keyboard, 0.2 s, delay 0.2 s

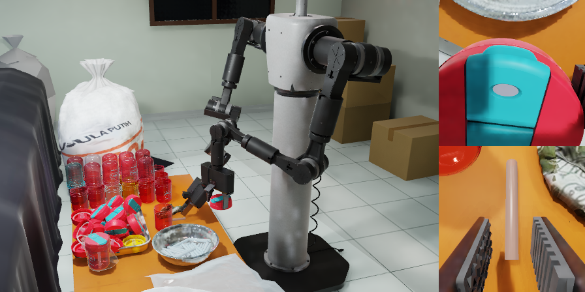R -150 946 1789, -62 77 -17, -25 1 97, 23. L -8 822 1629, 0 100 0, -70 0 72, 79. Camera 987, 0 34 94, 100 0 0

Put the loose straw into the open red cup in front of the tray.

R> f1 x1 L> x15
